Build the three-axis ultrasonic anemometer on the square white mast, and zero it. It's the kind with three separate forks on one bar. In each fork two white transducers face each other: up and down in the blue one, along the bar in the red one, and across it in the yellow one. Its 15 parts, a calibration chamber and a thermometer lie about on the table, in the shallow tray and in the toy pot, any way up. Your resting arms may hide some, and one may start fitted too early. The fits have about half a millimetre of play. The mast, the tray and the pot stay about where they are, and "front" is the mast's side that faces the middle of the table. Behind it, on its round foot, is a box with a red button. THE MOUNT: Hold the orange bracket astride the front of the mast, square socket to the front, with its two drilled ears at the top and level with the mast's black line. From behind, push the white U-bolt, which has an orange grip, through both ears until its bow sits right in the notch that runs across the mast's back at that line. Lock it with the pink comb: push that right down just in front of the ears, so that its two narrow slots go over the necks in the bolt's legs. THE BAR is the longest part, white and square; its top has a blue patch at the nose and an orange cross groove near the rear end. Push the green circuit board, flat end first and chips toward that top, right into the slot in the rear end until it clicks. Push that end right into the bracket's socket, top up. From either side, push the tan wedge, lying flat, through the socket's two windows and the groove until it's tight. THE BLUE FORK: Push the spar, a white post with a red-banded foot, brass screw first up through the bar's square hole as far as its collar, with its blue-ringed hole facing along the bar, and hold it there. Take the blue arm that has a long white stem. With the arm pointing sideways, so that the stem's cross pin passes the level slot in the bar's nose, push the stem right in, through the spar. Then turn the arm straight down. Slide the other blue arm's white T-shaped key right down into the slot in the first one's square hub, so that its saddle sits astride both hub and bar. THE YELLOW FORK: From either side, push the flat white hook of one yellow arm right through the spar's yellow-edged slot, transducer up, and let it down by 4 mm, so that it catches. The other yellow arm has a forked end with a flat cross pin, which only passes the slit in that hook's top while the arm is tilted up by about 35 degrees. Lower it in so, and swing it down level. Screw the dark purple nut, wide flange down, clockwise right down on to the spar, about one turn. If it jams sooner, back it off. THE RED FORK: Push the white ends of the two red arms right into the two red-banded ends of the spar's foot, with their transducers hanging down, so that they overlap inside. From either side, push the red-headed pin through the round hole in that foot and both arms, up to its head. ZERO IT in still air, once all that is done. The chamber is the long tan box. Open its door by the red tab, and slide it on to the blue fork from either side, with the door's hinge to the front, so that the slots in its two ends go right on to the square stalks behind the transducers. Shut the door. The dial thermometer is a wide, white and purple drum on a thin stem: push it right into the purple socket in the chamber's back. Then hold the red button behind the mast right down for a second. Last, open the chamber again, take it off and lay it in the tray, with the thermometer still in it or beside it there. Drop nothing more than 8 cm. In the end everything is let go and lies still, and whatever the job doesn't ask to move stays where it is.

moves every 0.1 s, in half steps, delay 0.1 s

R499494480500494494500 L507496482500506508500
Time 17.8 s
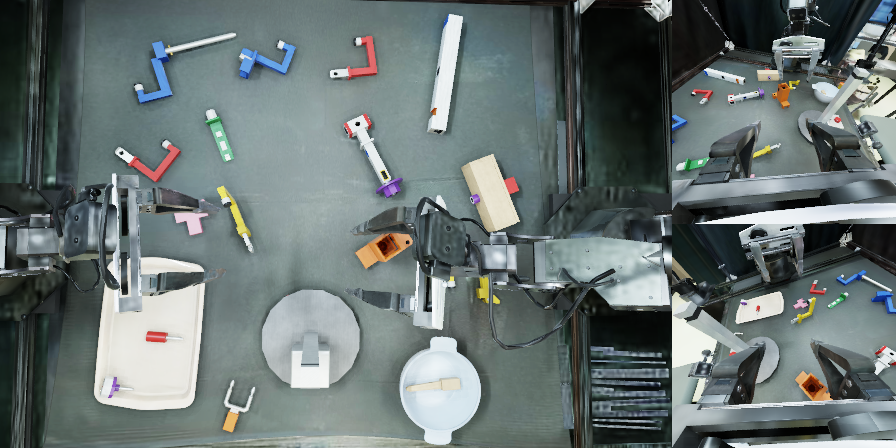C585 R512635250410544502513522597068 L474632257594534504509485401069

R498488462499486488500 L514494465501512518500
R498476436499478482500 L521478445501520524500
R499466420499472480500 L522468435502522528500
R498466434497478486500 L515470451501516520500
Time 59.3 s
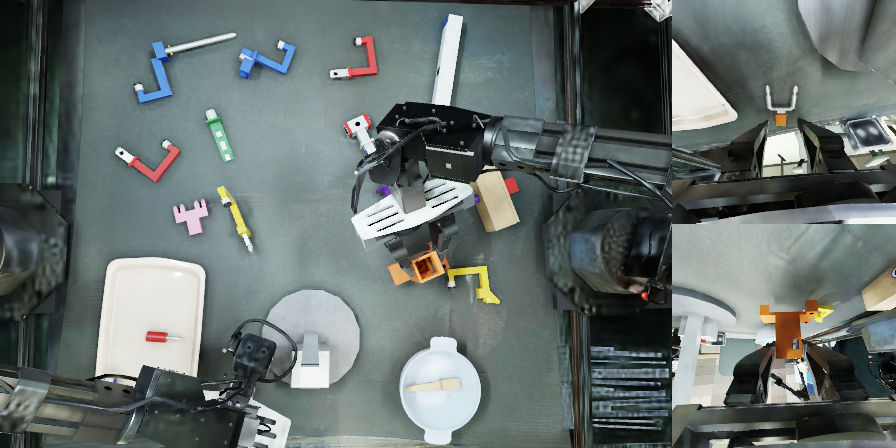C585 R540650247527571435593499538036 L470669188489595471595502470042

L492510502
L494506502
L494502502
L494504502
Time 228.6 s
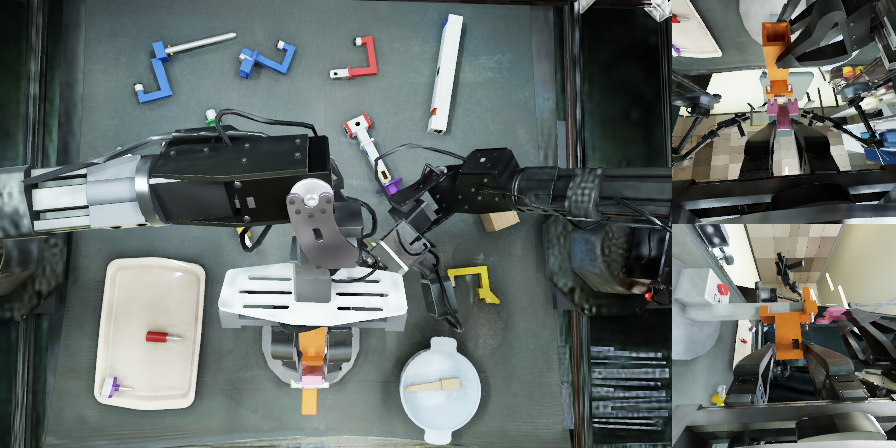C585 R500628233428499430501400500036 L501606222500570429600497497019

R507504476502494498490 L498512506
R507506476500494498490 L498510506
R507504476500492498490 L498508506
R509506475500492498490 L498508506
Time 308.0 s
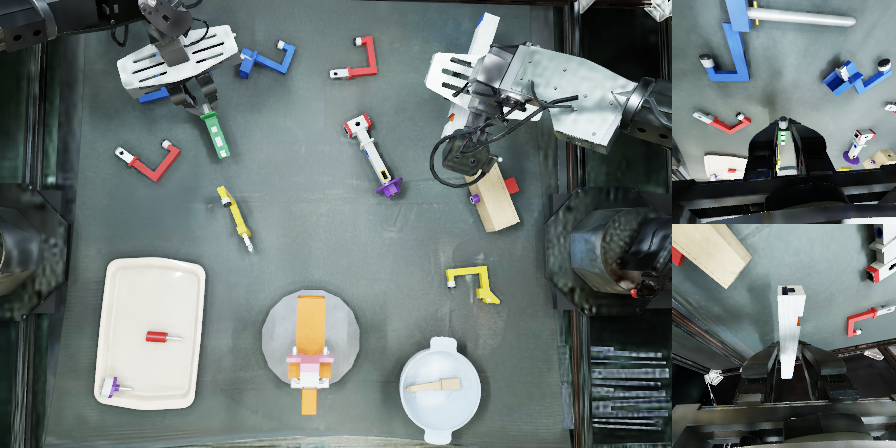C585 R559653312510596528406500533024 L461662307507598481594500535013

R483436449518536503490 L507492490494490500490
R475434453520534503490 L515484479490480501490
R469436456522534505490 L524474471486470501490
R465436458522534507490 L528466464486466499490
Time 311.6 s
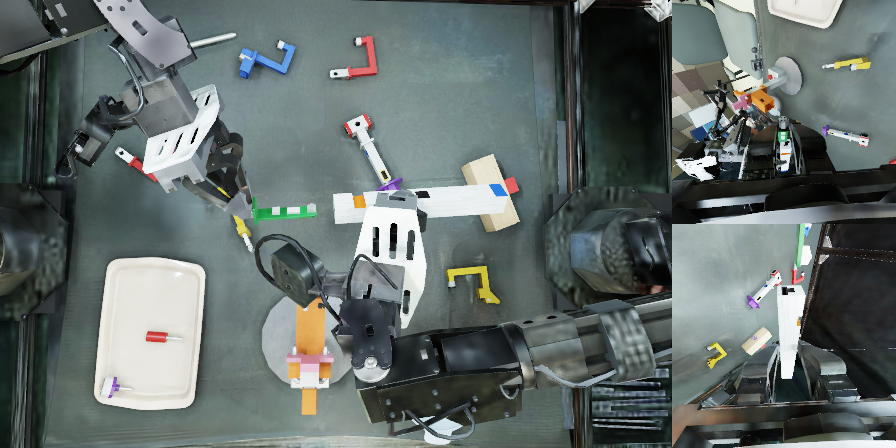C585 R527619267523571566494433574024 L483616264530566432496573569013

R494490494502498506490 L506506494
R494490492 L504506494
R494490494 L504506494
R494490494 L504508496
R494490494 L504508496
R496488494 L504506496
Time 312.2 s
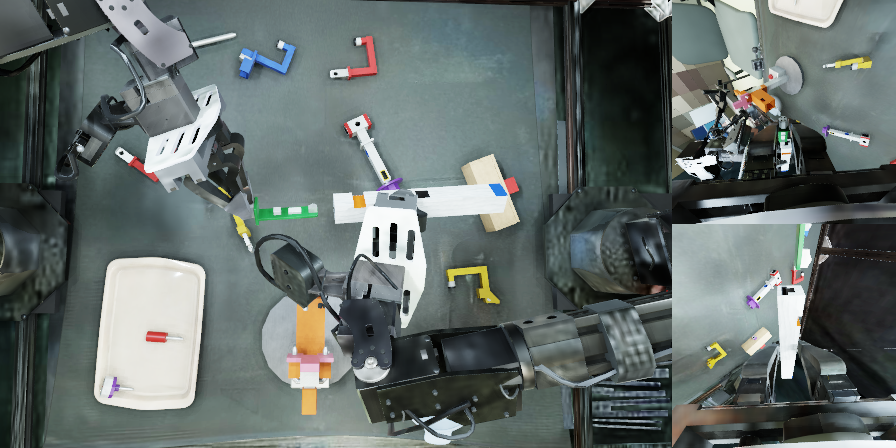C585 R527619267523571566494433574024 L484616264531566431496573568013

R496492494 L504508496
R496492496 L504508496
R498492498 L504506496
R498492500 L504506494
R498492498 L504506496
R498494498 L504508494
R498492498 L504508496
R498494498 L504506496
R498492498 L504506494
R498494498 L504506496
R498494498 L504508494
R498494498 L504508494
R498494498 L504508496
R498494498 L504506496
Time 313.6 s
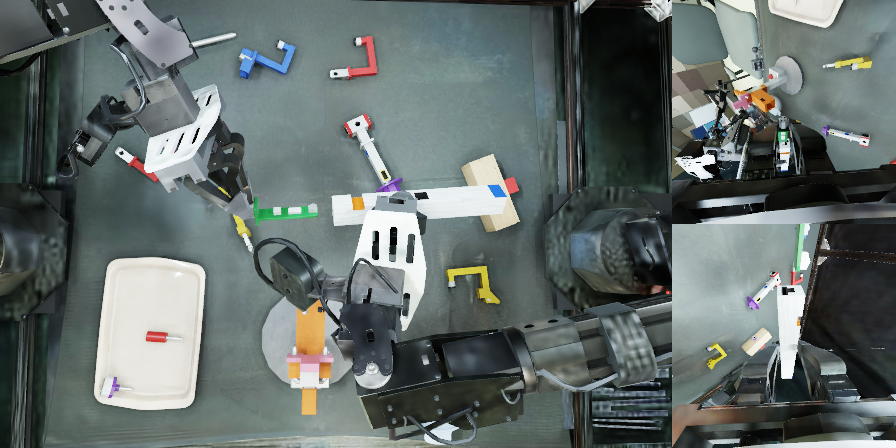C585 R527618267522571567494432574024 L484616264531566431496573568013

R498494500 L504506494
R498494500 L504508496
R500496498 L504506496
R498494500 L504508496
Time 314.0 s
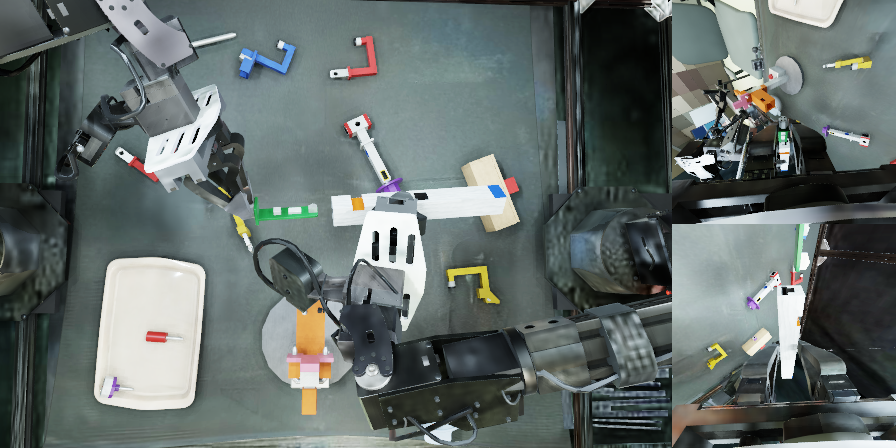C585 R527618267522571567494432573024 L484616264531566431496573568013

R498494498 L504508496
R498494498 L504506496
R498494498 L504508496
R500494500 L504506494
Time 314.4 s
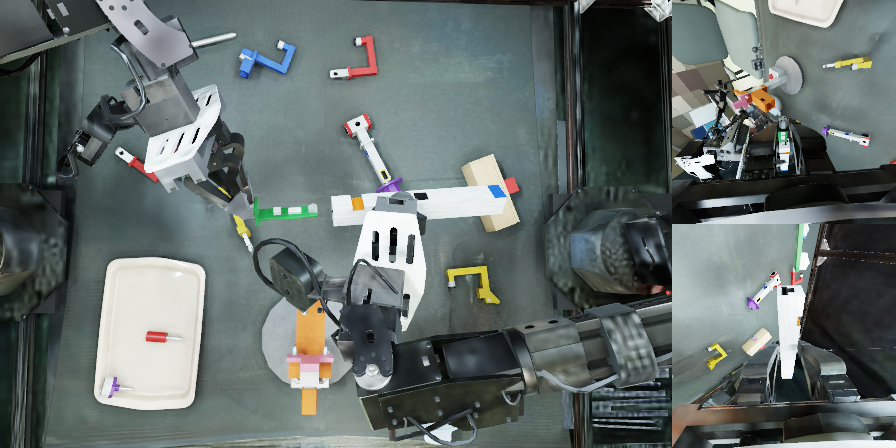C585 R527618267521571567494432573024 L484616264531566431496573568013

R500494500 L504506496
R500494500 L504508496
R500496498 L504506496
L504506496
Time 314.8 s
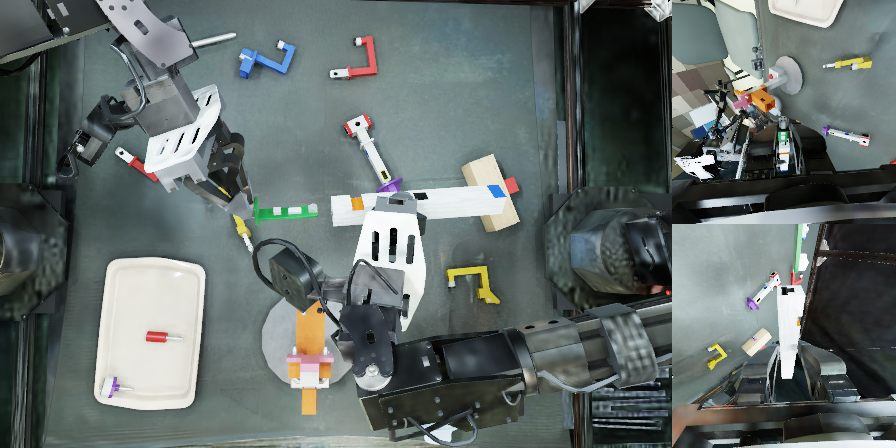C585 R526618267521571567494432573024 L484616264531566431496573568013

L504508496
L504508496
L502506496
L502504496
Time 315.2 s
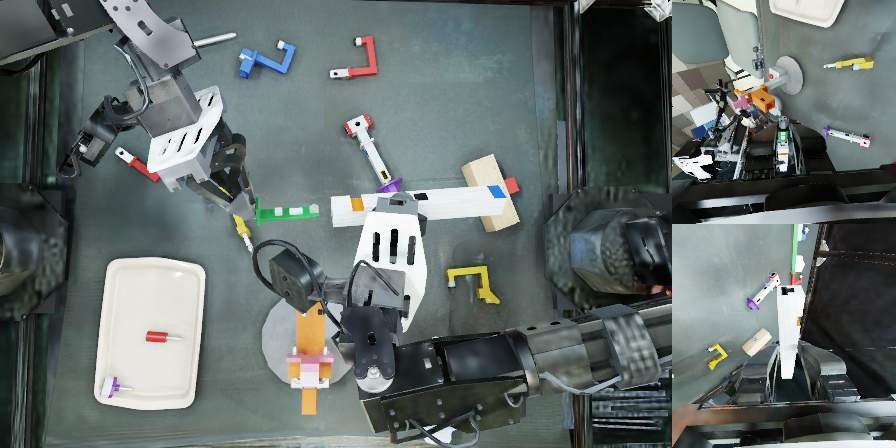C585 R526618266521571567495432573024 L484617264530565431496574568013

L502504496
L500506496
L502504496
L502504498
L500504498
L500502496
hold
L504504496500498502490
L508504494500496502490
L512504493500494500490
L512504491
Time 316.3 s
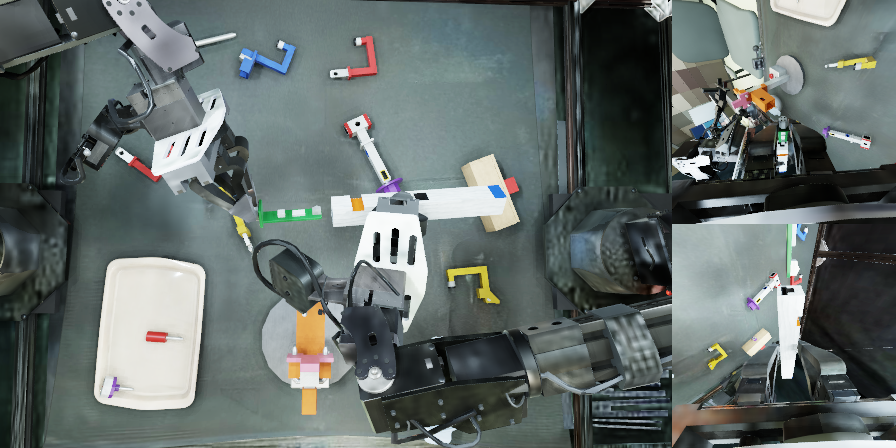C585 R526618266521571567495432573024 L485617263531565431494574567013

L508504494
L506504496
L504502496
L504504498
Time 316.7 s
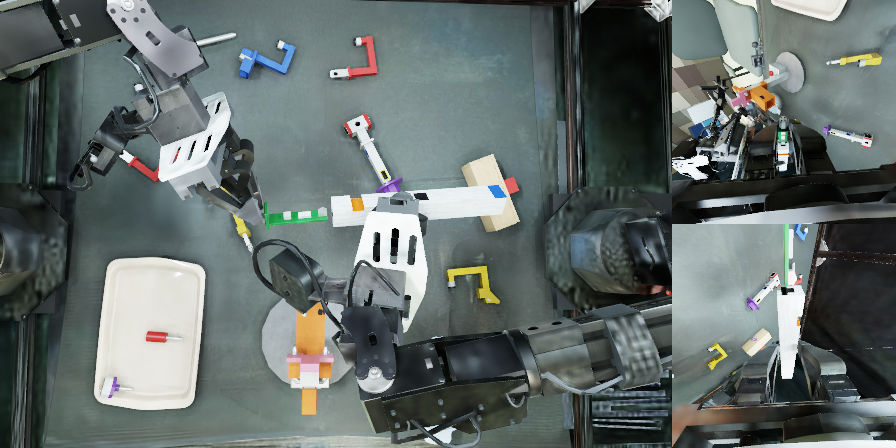C585 R526618266521571567495432573024 L486617262532566432494573568013

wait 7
L500498502
L502498502496502500490
hold
hold
L502498506
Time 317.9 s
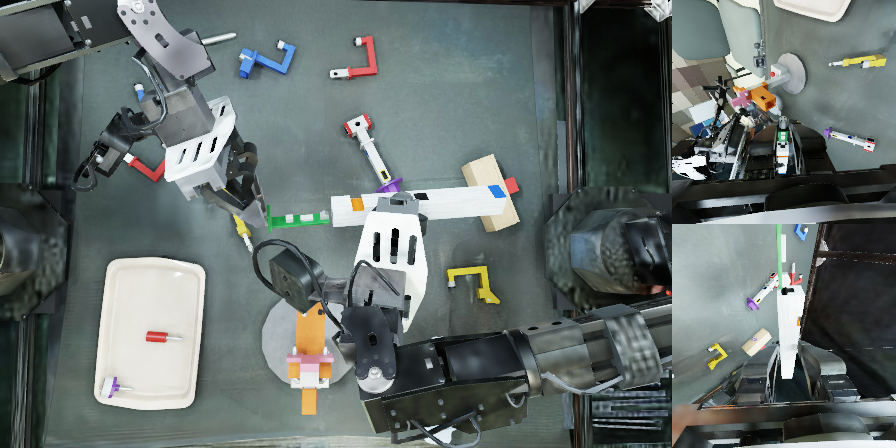C585 R526618266521571567495432573024 L487618262531564430493575566013

L502496506
L504498504
L506500504
L508498504
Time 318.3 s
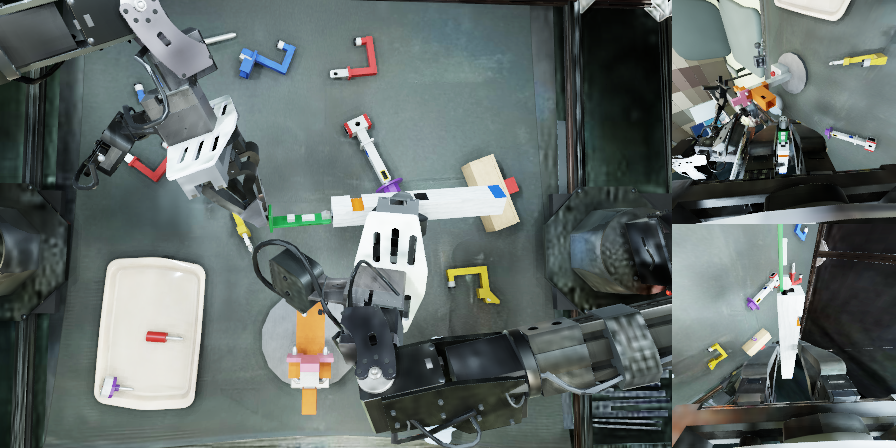C585 R526618266521571567495432573024 L487617262531564430494575566013

L508500504
L508498504
L510498503
L510496503
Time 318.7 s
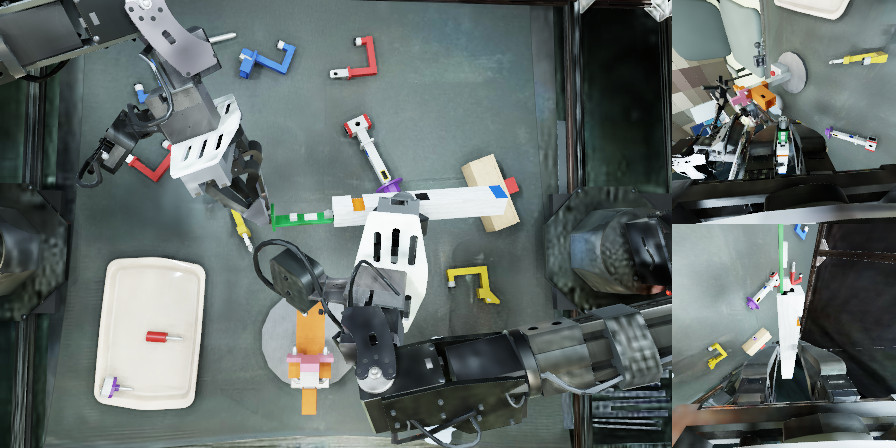C585 R527617266521571567495432573024 L488618262530564429494575566013

L512496503500498498490
L510496501
L510494501
L510496503
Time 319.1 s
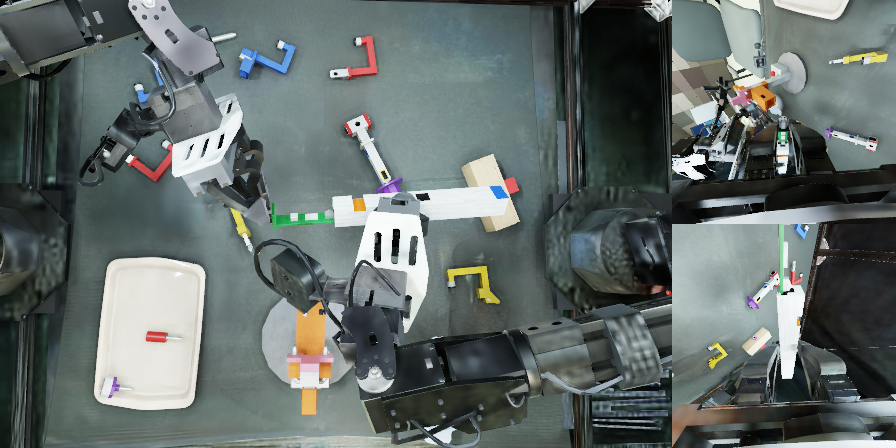C585 R527618266521571567495432574024 L488618262530564429494575566013

L510496501
L510496501
L510496501
L510496501
L510496501
L510496501
L510496501
L510496501
L510496501
L510496501
L508494502500496496490
L506494502500494494490
L506494502500494496490
L506494504500494496490
L506492506500496494490
L506490508500496494490
L506488504498496494490
L506488502498496494490
L506490502498496494490
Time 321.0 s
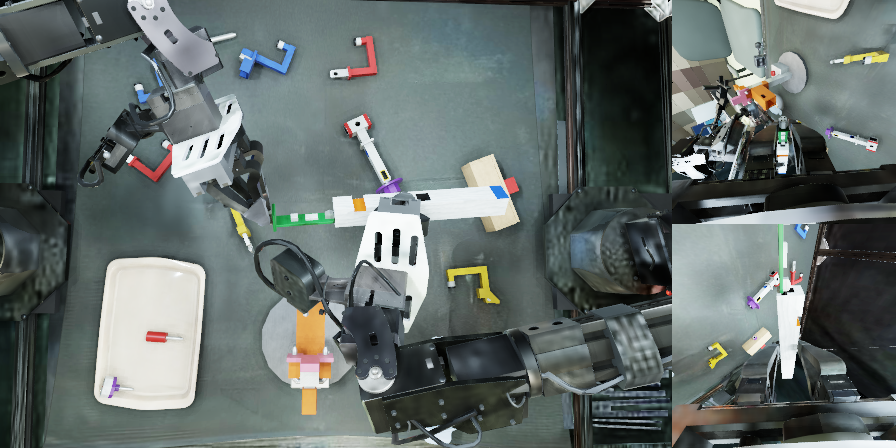C585 R527617266521571567495432574024 L488618262530564429494576565013

L506492500500496496490
L506492502
L506494502
L506494504
L506494504
R496502500 L506494504
L506492504500496494490
L506492504500496494490
R496502500 L506492506500496496490
R498502502 L506492504
L506492502
L504492502
R496502500 L506490502
L506492504500496496490
L506492504
L504492504
L504492504
L506492504500496496490
L506492504
L506492504
L506492504500496496490
L506494502500496496490
L508494504500496496490
L506494506500494496490
L506492508500494494490
L506490508500494494490
L506488504498496492490
L506486502498496492490
L508488502498496494490
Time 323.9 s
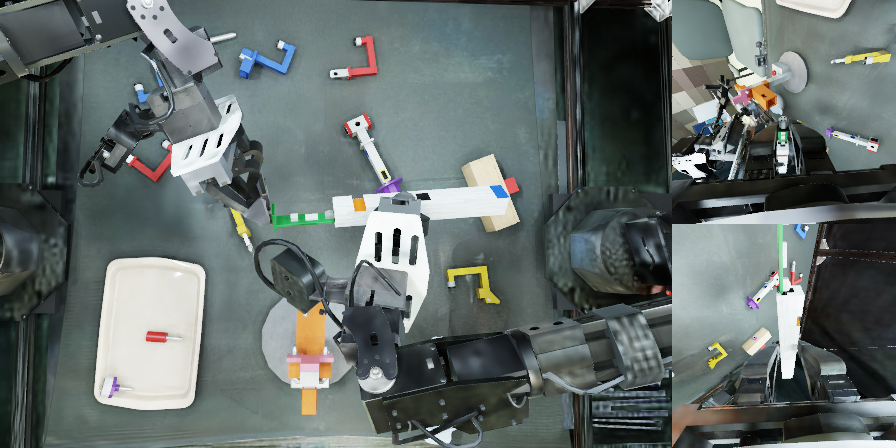C585 R527617266521571567495432574024 L488617262531563428494576564013

L508488498500496494490
L508492500500496496490
L508492502
L508492504502496496490
L508494506502496496490
L506492506502496496490
L506490504500496496490
L506490504500496496490
L506490504500496494490
L506490504500496496490
L508492504500496496490
L508490502500496496490
L508490504500496496490
L508490506500496494490
L506490504500496496490
L506490504500496496490
L506490504500496496490
L508492504500496496490
L506490504500496496490
L506490504500496496490
L508492502502496496490
L510494501502494496490
L510494503502494496490
L508494506502494496490
L508490508502494494490
L508490508500494494490
L508486506500494492490
R498504502 L508486502498496492490
L510486501498496494490
L510488499500496494490
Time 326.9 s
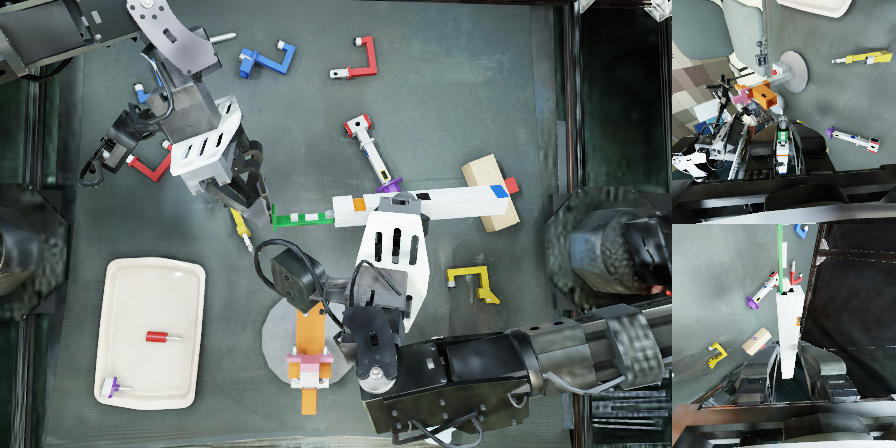C585 R527617266521571567495432574024 L488617262531562428495577564013

L510490497502496496490
L510492499502496496490
L508492504502494496490
L508494506504494496490
L508492504502494496490
L508490504500494496490
L508488502500496496490
R496504500 L508490504500496496490
R496504500 L508488504500494496490
R496502500 L508488504500494494490
L508490504500494496490
L508490504500494496490
L508488502500496494490
L508488502500496494490
L508490504500494496490
L508490504500494496490
L508490504500496496490
L508490504500496494490
L508490502500496496490
L506492502
L504496502502496498490
L502496502
R498502498 L502496504
L502494506
L502494506
L504492504500496496490
L504492504
L504490502
L504492500
R498504500 L504494502
L504494502502496498490
L504494504
L504496504
L504494504
L504492504
L504492504
L504494504
L504494504
L504494504
L504494504
L504492504
L504494504
L504494504
L504494504
L504494504
L504494504
L504492504
L502492504
L504492504
L504496504
L506498502502496496490
L506496502502496496490
L506498502
L508498504502496496490
L508498504502496496490
L510498503
L512498503
L514496503502496496490
L514494501502496494490
L514496501500496494490
L514494501502496494490
L514494501502496494490
L514496503502496494490
L514496503500496496490
L514494503500496494490
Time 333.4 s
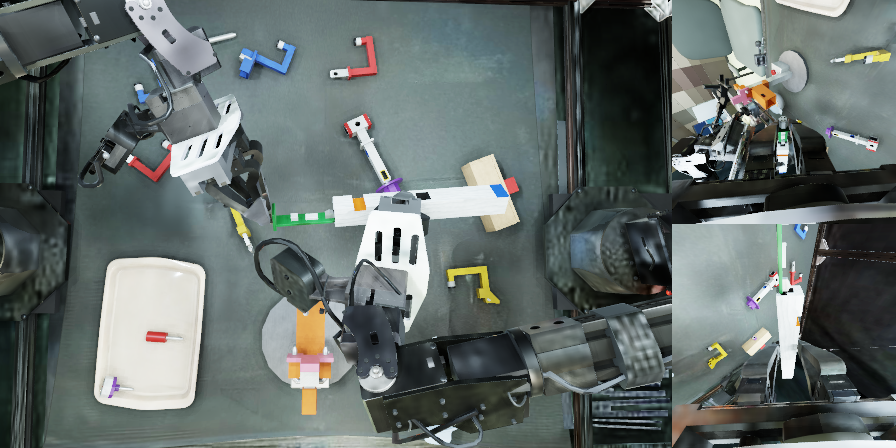C585 R527617266521571567495432574024 L488618262531563429495576565013

L514494503500496494490
L514494503500496494490
L514494501500496494490
L514494501500496496490
L514494501502496496490
L514496503500496496490
L514494503500496494490
L514494503500496496490
L508496504
L504496504500500496490
L498498502
L494498504498502498490
L496498504
L500498504
L502498502
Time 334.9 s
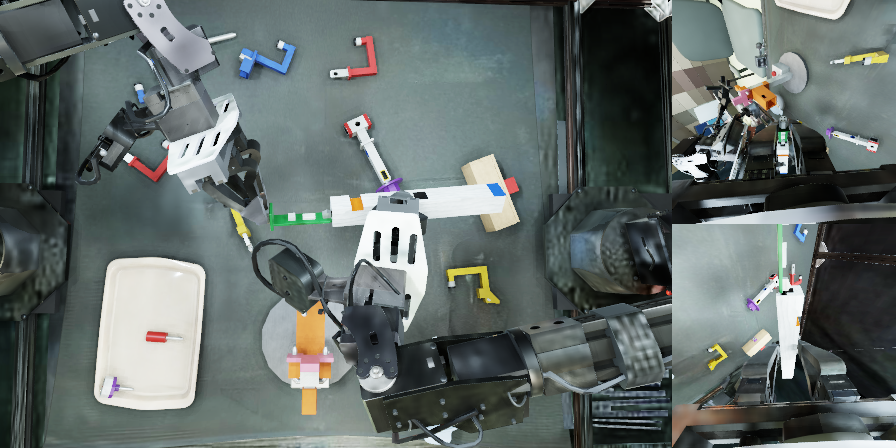C585 R526617267520571567495432573024 L488617262531563428495576564013

hold
L502498502
L504498502502498498490
L506500502
L508498504
L508500502502496496490
L510500501
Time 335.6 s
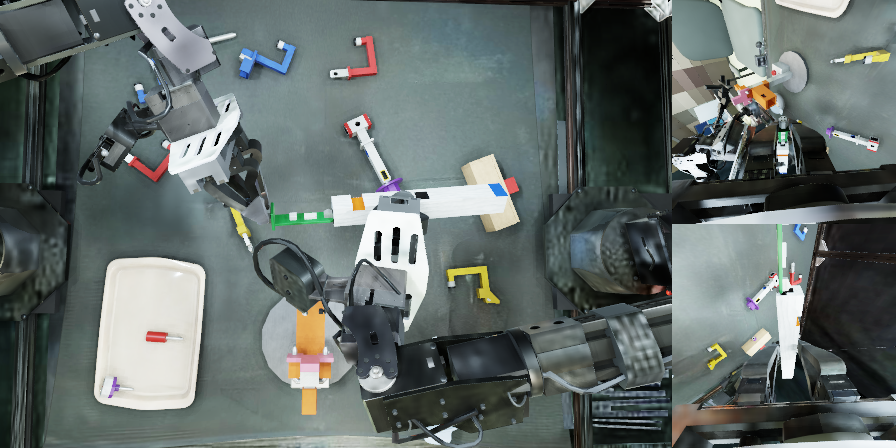C585 R527617267521571567495432573024 L488618262531562428495576565013

L512500501
L512498501
L510498501
L510496501
L510498501
L510498501
L510498501
L510496501
L510498499
L510498501
L510498501
L510498501
L510498501
R496500498 L510498501
R496500500 L510498501
R496500500 L504498502
R496500500 L502498500502496498490
R496500500 L498498500
L494498500
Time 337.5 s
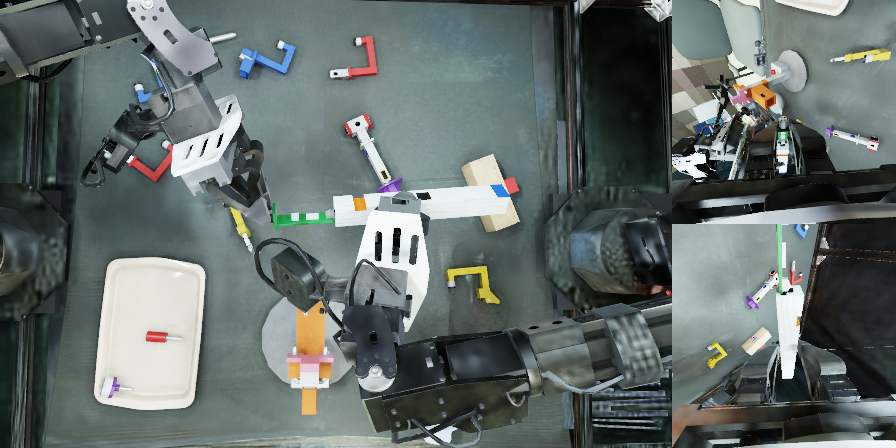C585 R527618266522571567495432573024 L488618262532563429495576565013

L490496501
L488496501
L490496501
L492494500
